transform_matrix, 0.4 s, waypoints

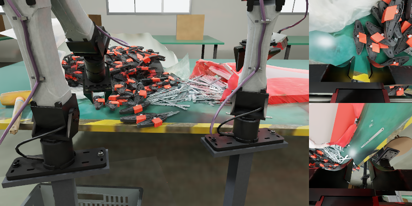R 188 -340 152, 13 -8 -99, -96 -24 -11, 50. L 315 142 46, 67 0 -74, 0 -100 0, 38. Camera -462 124 316, 91 -22 -36, -23 -97 0
right matrix: 0.232 -0.964 0.131 0.188 -0.967 -0.243 -0.077 -0.340 0.106 -0.109 -0.988 0.152; gripper: 0.050
left matrix: 0.739 0.004 0.673 0.315 0.004 -1.000 0.001 0.142 0.673 0.002 -0.739 0.046; gripper: 0.038

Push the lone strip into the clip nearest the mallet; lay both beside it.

right matrix: -0.141 -0.989 0.052 0.163 -0.989 0.138 -0.058 -0.359 0.050 -0.060 -0.997 0.119; gripper: 0.042
left matrix: 0.727 0.011 0.687 0.318 0.004 -1.000 0.011 0.145 0.687 -0.005 -0.727 0.048
